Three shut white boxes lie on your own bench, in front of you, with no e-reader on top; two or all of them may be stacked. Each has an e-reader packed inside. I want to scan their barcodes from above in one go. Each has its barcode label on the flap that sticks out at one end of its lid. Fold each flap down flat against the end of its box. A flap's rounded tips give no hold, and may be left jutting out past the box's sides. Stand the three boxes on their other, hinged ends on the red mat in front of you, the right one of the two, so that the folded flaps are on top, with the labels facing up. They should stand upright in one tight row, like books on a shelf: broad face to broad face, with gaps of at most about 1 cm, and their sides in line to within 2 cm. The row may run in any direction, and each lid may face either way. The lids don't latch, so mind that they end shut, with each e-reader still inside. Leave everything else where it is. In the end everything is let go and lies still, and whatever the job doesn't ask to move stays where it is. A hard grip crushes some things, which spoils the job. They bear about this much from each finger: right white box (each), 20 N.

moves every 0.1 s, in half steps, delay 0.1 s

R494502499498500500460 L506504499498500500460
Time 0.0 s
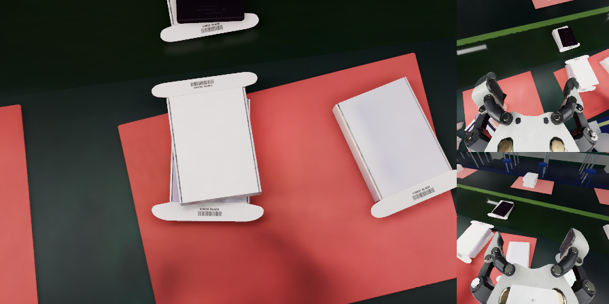C578 R585653320462529588592498540121e593678199 L413649293511559580599498488120e406657177

R488506501496498500460 L513508496498502498460
R472512501492496501460 L527514491495504495460e482482482
R462516499488496501471 L538522487493504495471e477476477
R448520500482494500482 L549534480488504497483
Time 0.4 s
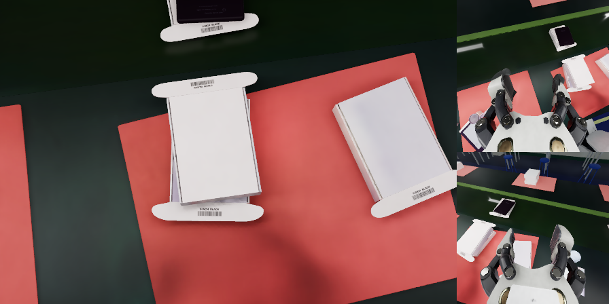C578 R581656320461533586591501541072e593678200 L417651292513560579599495487073e404656176

R437522500480492502493 L561540477487506492493
R457510503490494501500 L542524487493506493500e488484486
R459514503488494501500e518494518 L542524487493504493500e482480486
R449524502480494502500e525492525 L549534480489504495500
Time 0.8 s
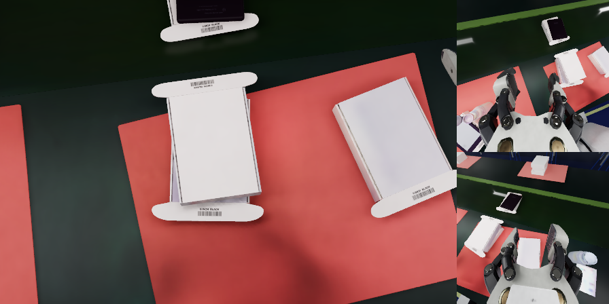C578 R572660320457542580589506544060e592678204 L426656289518564575598490485061e403654173

R445522501482494500500 L555536481489506493500
R443520503484494500500 L555534483489506493500
R439524503480494502500e518488536 L561538481487506490500e490488499
R435526504477492503500e525484541 L563536480487506490500e488486501
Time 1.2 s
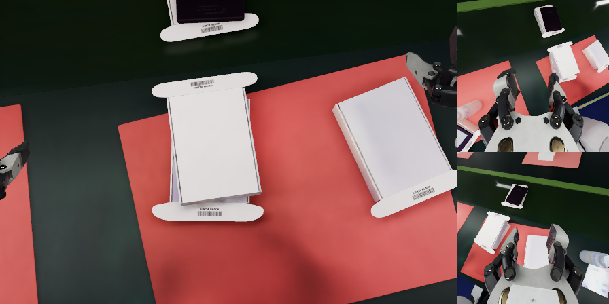C578 R561665320454552572588514546060e595677210 L437663285524568569597483483061e402653172

R437528504478492501500 L561538479487506492500
R435526506478494501500 L565538480487506490500
R433524506479494503500e510482550 L565538482487506490500
R457512505488496502500e532478532 L540522489493504493500e493494507
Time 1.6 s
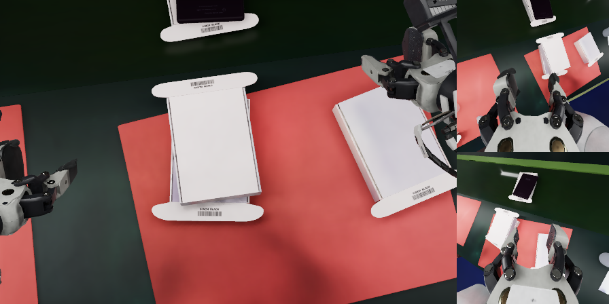C578 R548671321450562560585523546060e596675218 L449670281531573561595475481061e402652173

R463518505488496499500 L540522489493502493500e493494507
R449524506482496502500 L548532486489502493500
R433528506477494503500e494480552 L565540482487506490500
R459514505488496502500e517476538 L540524489493504495500
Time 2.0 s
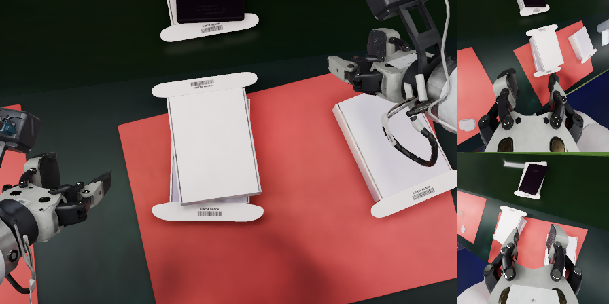C578 R538676322447568551584531545060e597672225 L459676279537575556593468481061e402653175

R465516508488496501500 L538524489491502495500
R451524508480496502500 L550532488489502493500e508510515
R431526506477496505500e479478552 L564540484487504488500e512514518
R457512505488498502500e506476535 L539524491493504493500
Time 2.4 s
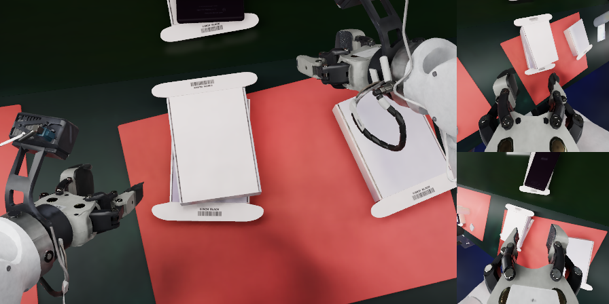C578 R528680322444573541582538543060e596668233 L468682276541576550591463482061e405656178

R465518508488498501500 L539524491491502493500
R450524510482498502500 L550532488489502493500
R433530508475496505500e466478548 L563542482485504490500
R457514505486498502500e494476535 L537526491491502493500
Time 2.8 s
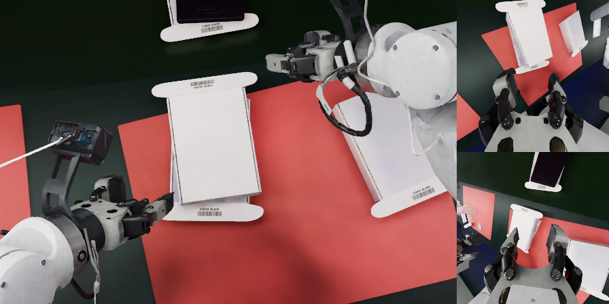C578 R518685323442576531580545540060e592665240 L477688274547577543588456483061e408659180

R465516510488500501500 L537526491493502495500
R450524510482498502500 L550532490491502493500
R435530508477498505500 L562540484487502490500
R435528508477498505500e455470541 L560542485485502490500
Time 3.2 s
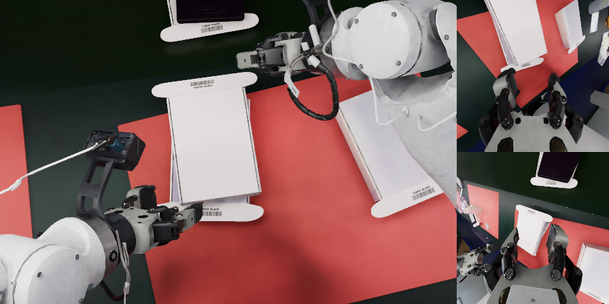C578 R509690325440578521579551534060e587661247 L487694271551577537586451485061e413663182

R434530510477498505500e455464541 L562542486485502490500
R450526512482498502500 L552534488489502491500
R453520508484498502500 L546532490491500493500
R457518507486500502500 L542530489491500493500
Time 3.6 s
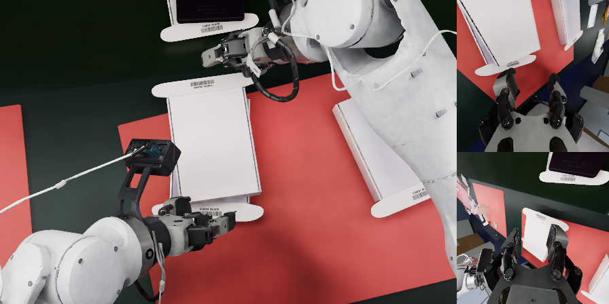C578 R497696326438578508576558527060e577656254 L498701269557577530582444488061e419667183

R459516505488500502500 L538528489491502495500
R473512505492500503500 L525518493492502497500
R479508505492500501500e484476516 L521514495494500497500
R481508506492500501500e486474516 L519512496497500496500
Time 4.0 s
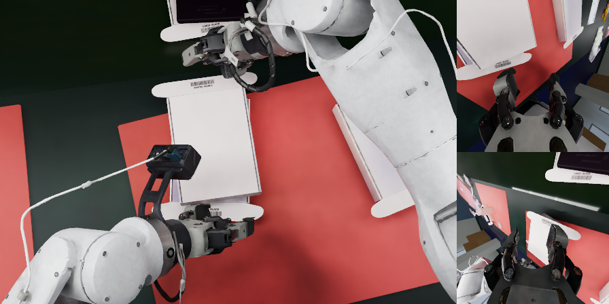C578 R490699326436577502575562522060e569652257 L504706267559576526580441491061e423669184

R483508506 L519514494
R486506502496500500500 L515512494496500498500
R486504502 L513510496
R488504502496500501500 L510508497496500498500
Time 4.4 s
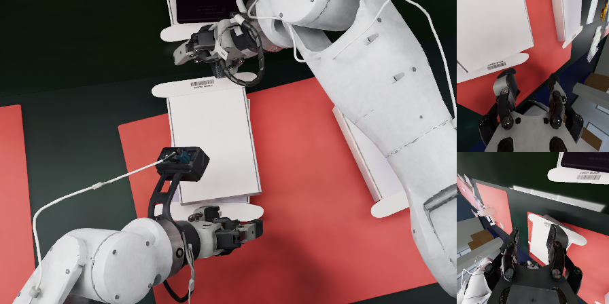C578 R487701327436577499575563519060e566648259 L507708266561576524579439492061e425670185

R488504502 L510508497
R490504503496500501500 L510508497
R490502503 L511508495498502500500
R494500503 L506506497
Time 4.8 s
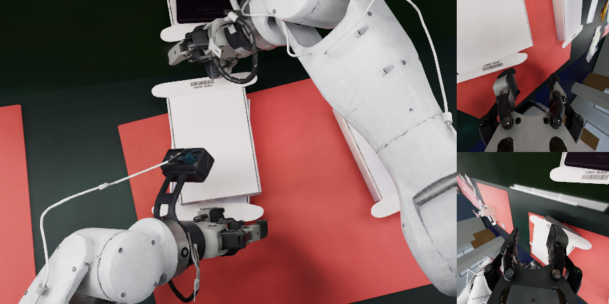C578 R485702327435576496575564518060e563646260 L509709266562575523578438493061e426670185

R498498502
hold
hold
hold
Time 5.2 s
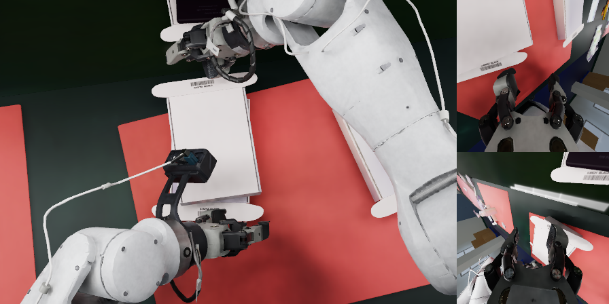C578 R484702327435576496575564518060e562645260 L509710266562576522578438493061e427670185

hold
R500514500 L500514500
R498530500 L500528502
R497548496496500500500 L500546502
R497556496 L502556502
R499542494494500497500 L501548504
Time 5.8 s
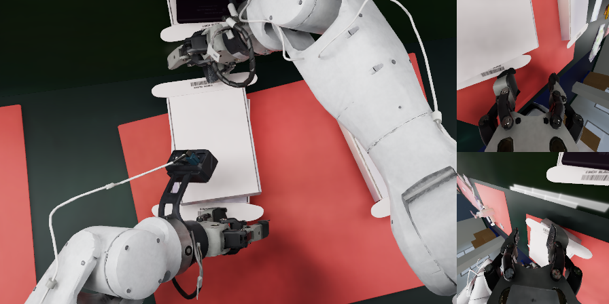C578 R484709327435576496574565518060e559644260 L510716267562575523578438492061e428671185

R499528490490500497500 L501532510
R500516484488500499500 L500520518
R503510478484500498500e471466506 L499512526
R502506482490498499500e481478504 L500506518
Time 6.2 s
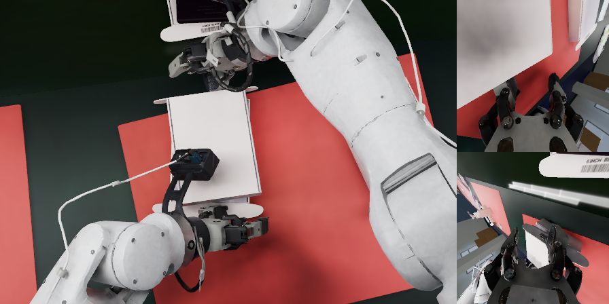C578 R484714325436576492575565513060e553638262 L510722269562576522578438493061e430671186

R499504490494498497500 L499500512
R501492494498498498500 L495478509
R502478496500498500500 L491462509
R512458503506498501500e574570489 L483428506500498498500
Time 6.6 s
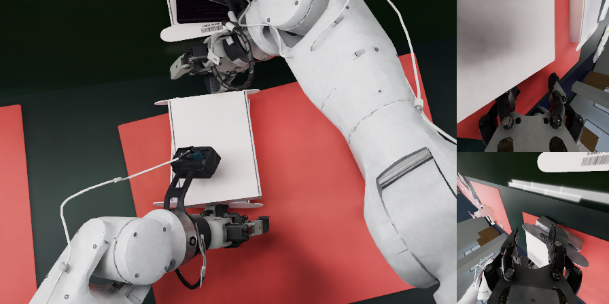C578 R485713325436576490575565512060e552636262 L510721269562576520578438493061e430671187

R521448509510500501500e591580485 L477404503
R531466498506498501500e574558487 L475418503498500500500
R529486492 L474442501496500500500
R534500482490500497500 L463470526490498499500
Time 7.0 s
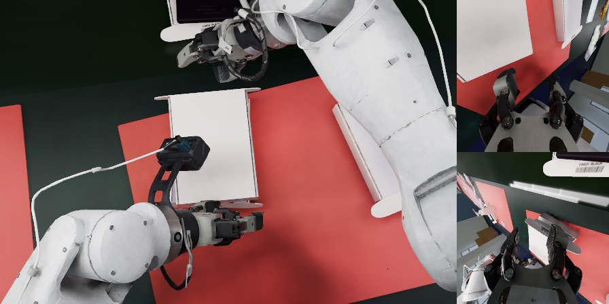C578 R489705326436576492575565514060e563644261 L506706268562576519578437495061e426669190

R539502477482500496500 L455486551484496498500
R528502483486500498500 L464496548488494501500
R524500487490500499500 L470494551488496499500e481474556
R524500483488500499500 L469496557482496498500e479466570
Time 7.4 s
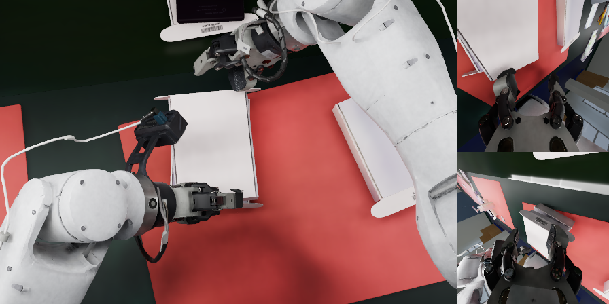C578 R495705322437576485576565509060e567646261 L500704275563576512577436502061e424667197

R527502479486500496500 L453500573482494502500
R518502486490500497500e519492506 L472500545488496501500
R516502488492500499500e519490508 L476498545490498499500
R524504487491500495500 L471498555484498498500e492458565
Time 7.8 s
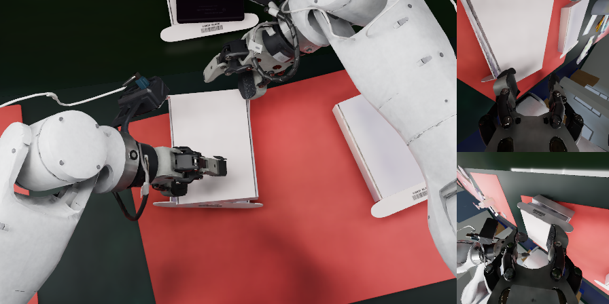C578 R499704319437575479576565504060e570645261 L494704285563577505577436510061e423662209

R524502483488500497500 L463496572482494498500e494446580
R513500490492498499500 L468500548490496503500
R511502491494500499500 L476500543490498501500
R511500489492500497500 L480500544486498498500
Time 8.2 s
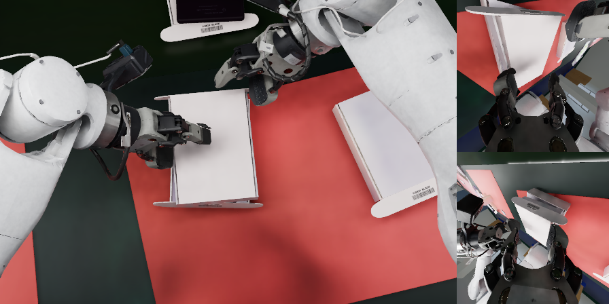C578 R502705316438575475577564500060e573645262 L488704296564577499576437518061e423654221

R512500487492500497500e513488508 L476496549488496499500e511452558
R511502491494500499500e515486508 L481496540490496499500e506452549
R514506498 L478502534492498501500
R508502499498498498500 L485502526494498499500
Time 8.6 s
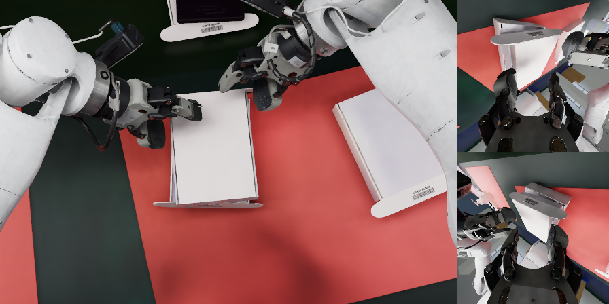C578 R504705314439573471577563496060e575643262 L484703304565575493574438524061e425647230

R502500498 L489500521494498499500
L492498517e507472525
R500500498 L494498515496498500500e503472521
Re509488505 L488502513
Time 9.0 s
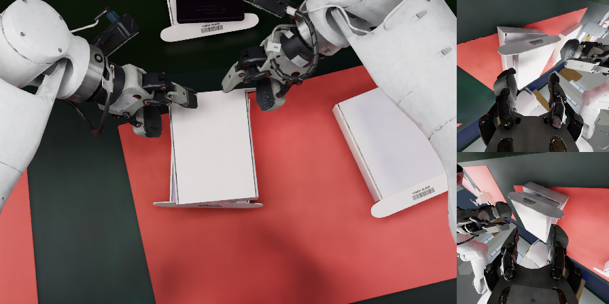C578 R505705314439574471578563496060e575643263 L483703307566574491573438527061e429642236

R500500496e511486507 L491502511
R510506501 L497498512496500500500
L495498511
L497498508
